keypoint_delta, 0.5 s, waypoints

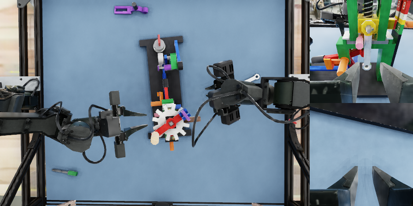R 160 657 24, -52 85 6, -22 -20 95, 18. L -54 585 -65, 96 26 10, 10 1 -100, 27. Camera 697, -3 100 -2, 100 3 0

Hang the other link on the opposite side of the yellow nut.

R519486516624530516615538505 L500500500500500495500500504
